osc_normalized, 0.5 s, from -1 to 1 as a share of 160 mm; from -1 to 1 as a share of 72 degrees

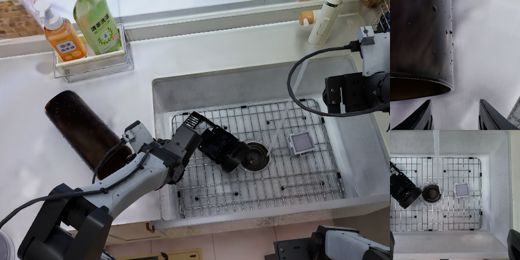R 271 -293 305, 47 0 -88, 0 -100 0, 98. L 293 172 60, 51 53 -68, 60 -78 -17, 40. Camera -1 7 858, 39 1 -92, -11 -99 -6

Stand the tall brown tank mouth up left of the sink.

[0.000, 0.000, 0.000, 0.000, 0.000, 0.000, -1.00, 0.002, 0.004, 0.000, 0.000, 0.001, 0.004, 0.18]
